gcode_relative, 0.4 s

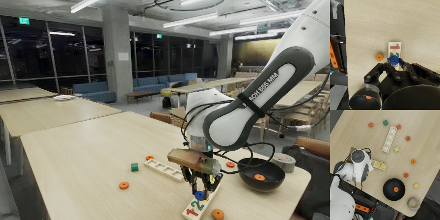R 483 121 63, -3 0 -100, 99 16 -3, 36. Camera 198 563 485, 68 -68 -26, -71 -70 -2

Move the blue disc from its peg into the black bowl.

G91 G1 X-2.6 Y-6.2 Z8.8 A0.0 B0.0 C0.0 S17.0
